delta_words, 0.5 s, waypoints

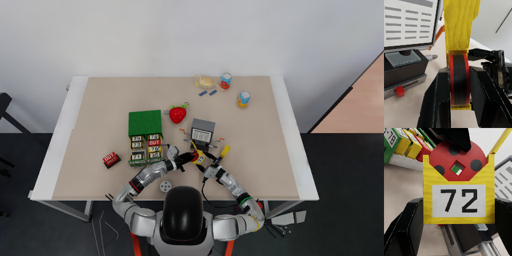R 63 1007 427, -76 2 65, 49 -65 58, 62. L 19 970 426, 88 8 46, 46 -39 -80, 17. Camera 1107, 2 86 51, 100 -2 0

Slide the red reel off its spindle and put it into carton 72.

R right 0 tipaway 0 close 4 L right 12 down 10 away 2 tipaway 1 close 3
